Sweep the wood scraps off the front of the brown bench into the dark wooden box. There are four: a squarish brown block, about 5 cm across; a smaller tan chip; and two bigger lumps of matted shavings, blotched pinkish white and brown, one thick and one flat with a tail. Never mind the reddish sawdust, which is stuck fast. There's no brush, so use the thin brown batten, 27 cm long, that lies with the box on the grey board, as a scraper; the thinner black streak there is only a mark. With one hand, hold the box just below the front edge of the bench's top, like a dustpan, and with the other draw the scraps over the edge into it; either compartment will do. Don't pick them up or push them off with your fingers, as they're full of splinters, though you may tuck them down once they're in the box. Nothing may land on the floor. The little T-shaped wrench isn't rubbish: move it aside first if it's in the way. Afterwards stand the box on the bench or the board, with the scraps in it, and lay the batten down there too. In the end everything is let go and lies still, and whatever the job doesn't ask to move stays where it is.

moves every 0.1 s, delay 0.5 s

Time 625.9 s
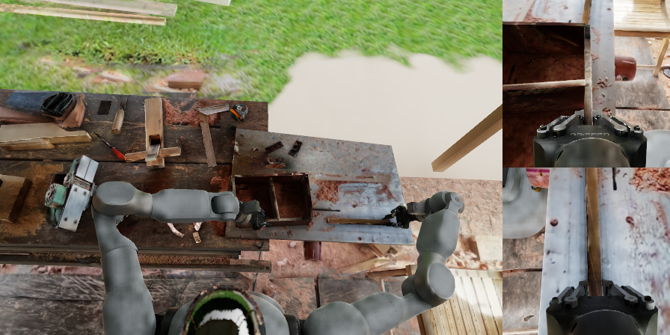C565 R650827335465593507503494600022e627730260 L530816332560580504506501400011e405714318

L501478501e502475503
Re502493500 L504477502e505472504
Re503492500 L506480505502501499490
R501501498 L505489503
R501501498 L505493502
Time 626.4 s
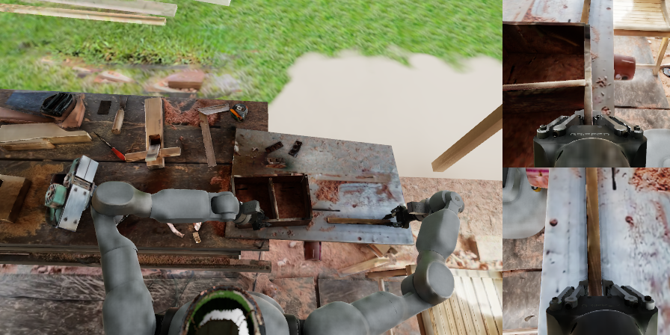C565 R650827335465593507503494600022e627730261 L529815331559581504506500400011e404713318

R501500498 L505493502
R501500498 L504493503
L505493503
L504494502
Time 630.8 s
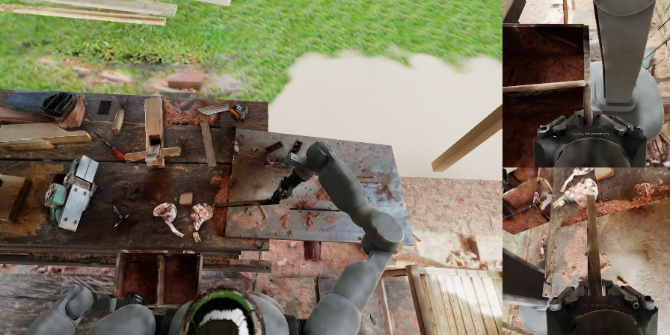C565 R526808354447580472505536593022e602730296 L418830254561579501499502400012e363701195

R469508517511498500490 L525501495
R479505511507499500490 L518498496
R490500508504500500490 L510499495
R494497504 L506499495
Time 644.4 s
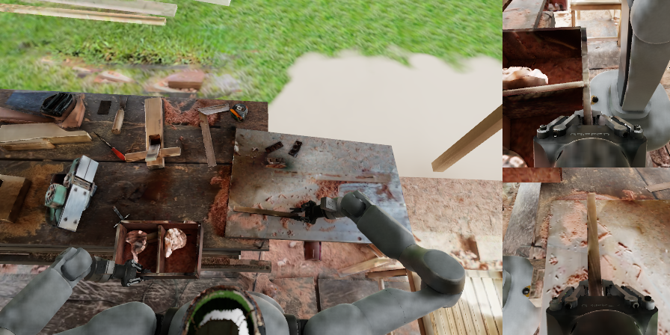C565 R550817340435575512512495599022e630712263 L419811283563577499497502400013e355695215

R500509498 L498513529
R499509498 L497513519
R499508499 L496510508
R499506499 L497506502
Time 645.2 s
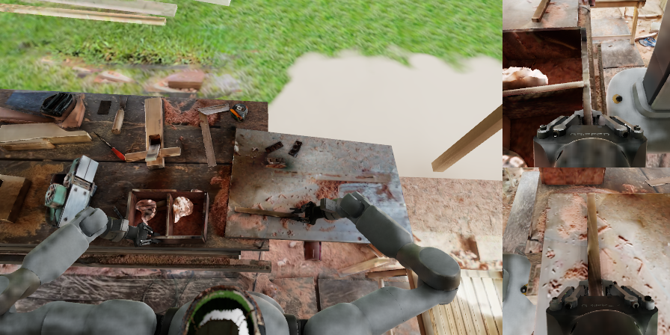C565 R550822341435575512512495599022e629714265 L422818315564577500496503400013e352704247

R499501498 L495504499
R499501498 L497502499
L497502499
L498501499
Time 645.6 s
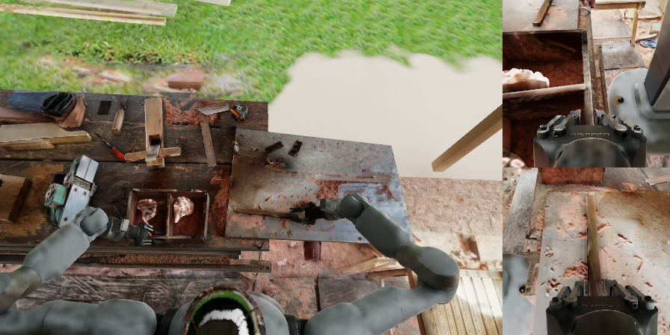C565 R550823341435575513513494599035e629715265 L422818316565576500496504400025e352705248

L499501499
hold
hold
hold
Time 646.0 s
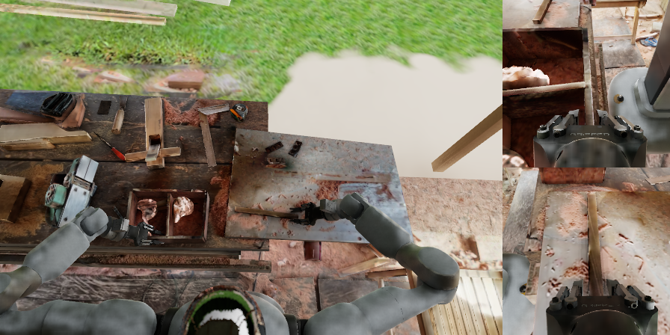C565 R550823341435575512512494599037e629715265 L422819316564577500496503400027e352705248

R501495500 L495495500
R502491500 L491489500
R506480500 L483477502
R509472500 L477468504
R509467502 L473465505
R508467501 L473465505
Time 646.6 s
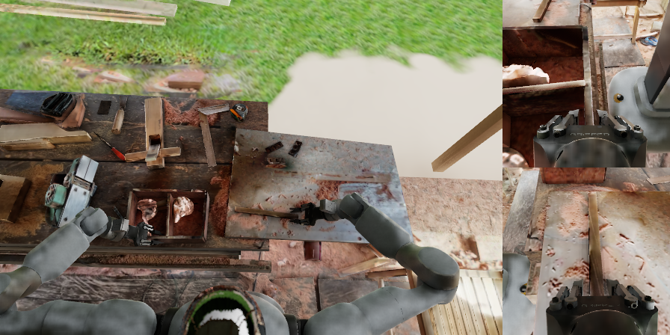C565 R550823340435575512512494599037e629714265 L421819316563577500496503400027e352704247

R506475501 L480474505
R504483502e503500489 L487483505
R502491501e501503493 L494491502
R501496502 L498496502
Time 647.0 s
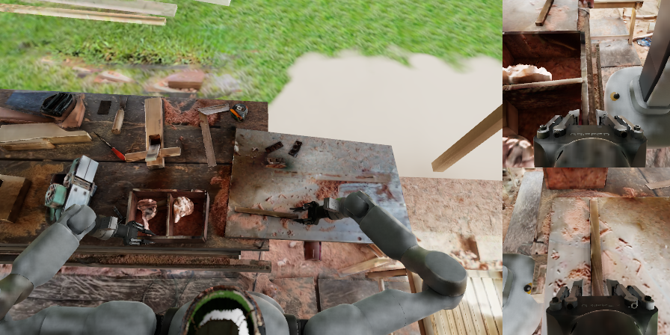C565 R553816339435575511511495599037e631712261 L413810315563577499496502400027e352703241

hold
hold
hold
hold
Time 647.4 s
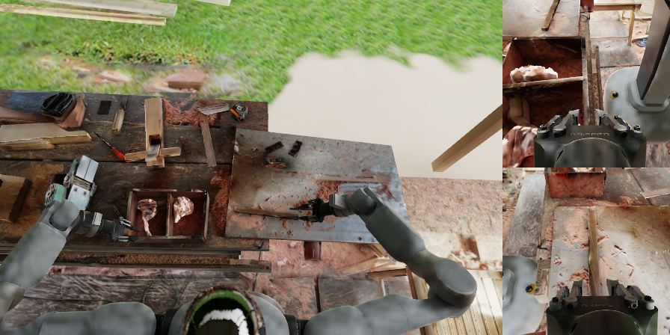C565 R555807339435575512511494599037e632710257 L406801315563577500496502400027e352702236

hold
hold
hold
hold
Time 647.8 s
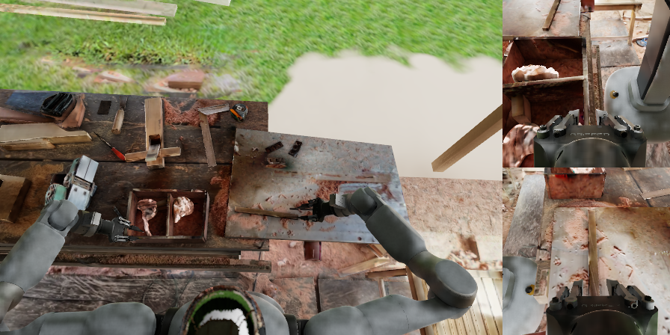C565 R555807339435575512512494599037e632710256 L405800316563577500497502400027e352702235

hold
hold
hold
hold
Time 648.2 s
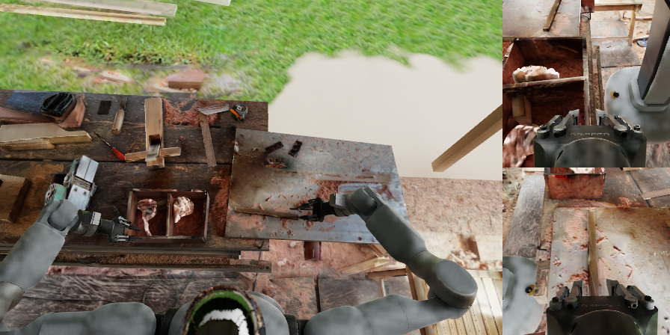C565 R555807340435575512512494599037e632710256 L405800316563577500497503400027e352702235

hold
hold
hold
hold
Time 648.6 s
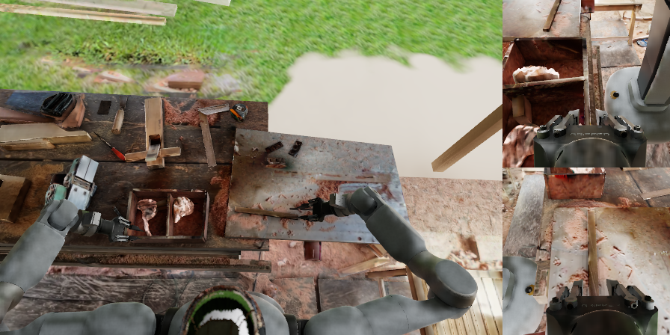C565 R555807340435575512512494599037e632710256 L405800316563577500497503400027e352702235

hold
hold
hold
hold
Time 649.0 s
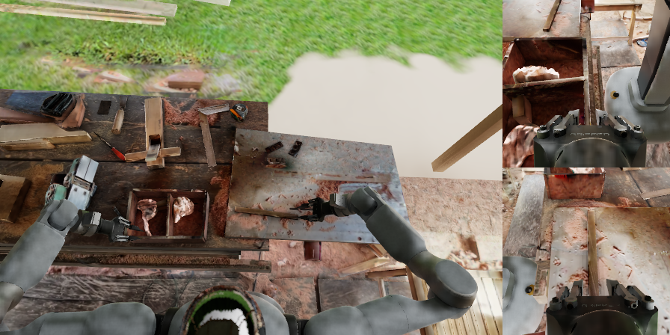C565 R555807340435575512512494599037e632710256 L405800316563577500497503400027e352702235

done
